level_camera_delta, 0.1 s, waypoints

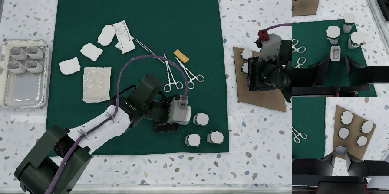R 334 785 248, -8 88 47, 99 1 15, 34. L 88 820 125, 84 52 -15, -15 -5 -99, 53. Camera 843, -2 97 24, 100 2 0

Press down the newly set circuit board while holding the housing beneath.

R450440440507518499489 L502476508501503457501
